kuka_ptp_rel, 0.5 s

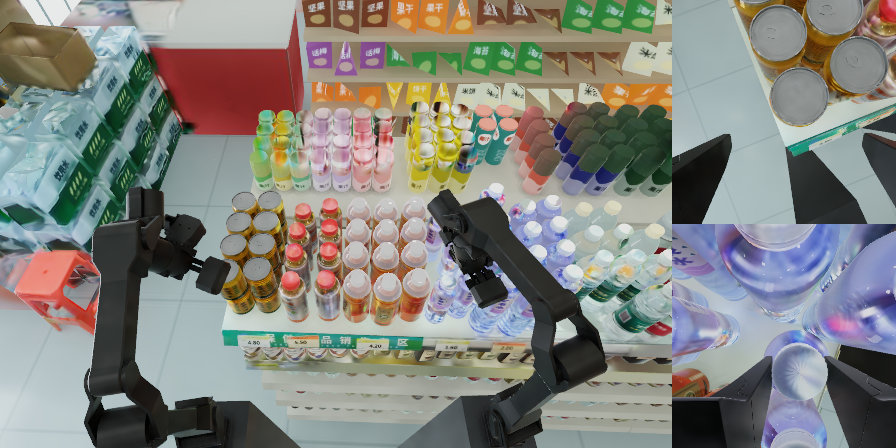R joints 20 96 88 -85 19 95, 286 -267 174, 7 -33 -94, -96 -26 2, 30. L joints 7 80 90 -82 12 29, 276 311 251, 32 -17 -93, -41 -91 2, 86. Camera -99 26 943, 57 1 -82, -2 -100 -2

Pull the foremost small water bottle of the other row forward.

R: PTP_REL {A1 0.14, A2 0.01, A3 0.58, A4 -0.63, A5 0.08, A6 0.06}
R: GRIP(47.4)
L: GRIP(85.7)
